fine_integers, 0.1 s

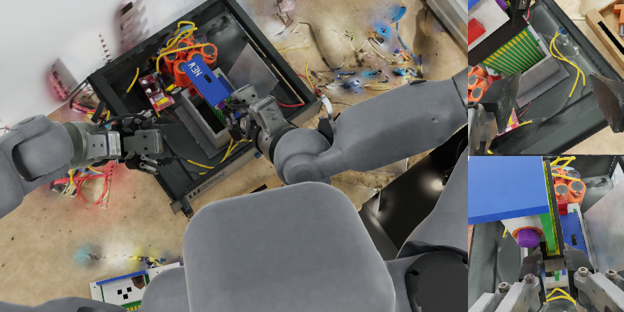R 429 -24 192, 64 30 -71, 43 -90 0, 20. L 367 94 229, 17 -66 -73, -94 11 -32, 63. Camera 4 45 1293, 28 -5 -96, -19 -98 0
42876,-2361,19169,-26886,-6036,-11141,1996,36662,9364,22860,16635,-20957,9644,6321

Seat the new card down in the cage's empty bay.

42853,-2355,19159,-26888,-6044,-11133,0,36916,9407,24592,15575,-22729,8632,6412
